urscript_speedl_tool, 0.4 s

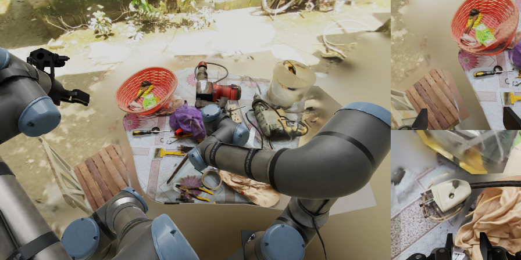R 134 942 474, 22 96 -16, 78 -27 -56, 35. L -386 556 486, 2 89 45, 100 -1 -2, 87. Camera 973, 1 82 57, 100 -1 0

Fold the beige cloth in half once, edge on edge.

speedl(in_tool([0.001, -0.002, 0.005, 0.00, 0.00, 0.00]), a=5) # right
rq_move(153) # right
speedl(in_tool([0.000, 0.000, 0.000, 0.00, 0.00, 0.00]), a=5) # left
rq_move(1) # left
